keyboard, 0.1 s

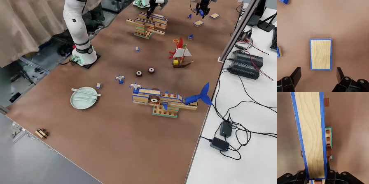R 85 707 1295, -26 96 13, -48 -1 -88, 32. L 604 809 1477, 0 100 0, 55 0 -84, 74. Camera 901, -1 82 57, 100 1 0

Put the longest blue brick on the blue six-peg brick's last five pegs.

R> a1 f2 w1 x32
